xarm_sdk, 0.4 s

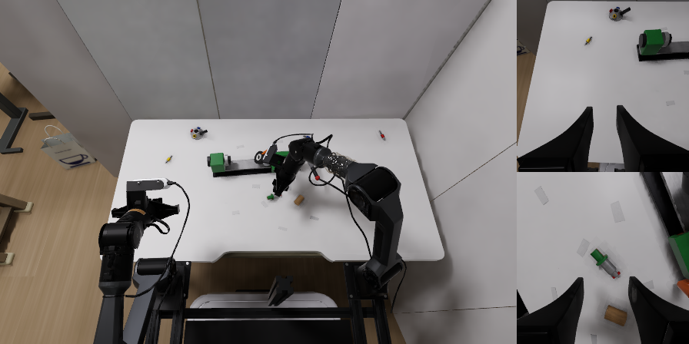R 298 -41 86, -9 25 -96, 92 -35 -18, 46. L 168 316 259, 64 4 -77, 6 -100 0, 24. Camera -126 32 1012, 46 0 -89, 0 -100 0
right.set_servo_cartesian([298.2, -40.7, 85.8, -169.4, -11.5, 66.9])
right.set_gripper_position(395)
left.set_servo_cartesian([167.9, 316.1, 258.9, -179.8, -39.6, 3.1])
left.set_gripper_position(201)

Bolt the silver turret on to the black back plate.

right.set_servo_cartesian([291.3, -32.7, 91.4, -166.1, -2.3, 33.0])
right.set_gripper_position(407)
left.set_servo_cartesian([168.0, 315.9, 258.8, -179.7, -39.5, 3.1])
left.set_gripper_position(227)
